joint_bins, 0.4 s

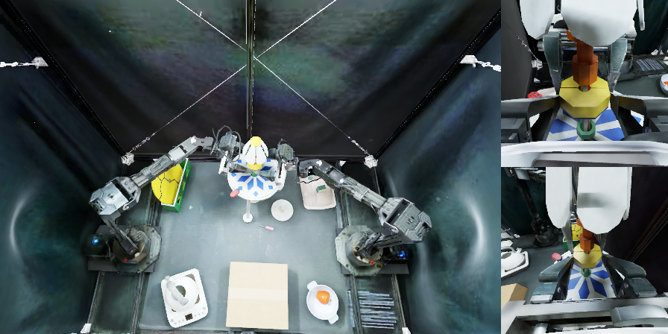R joints -45 -6 22 -90 -32 82, 256 -33 310, 18 95 -26, 98 -19 0, 54. L joints 47 9 -2 -73 55 87, 261 -9 312, -17 -93 -33, -98 18 1, 54. Camera -204 -2 1250, 43 0 -90, 1 -100 1

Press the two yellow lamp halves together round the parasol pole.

128 128 128 127 129 129 48 128 127 129 128 126 128 49
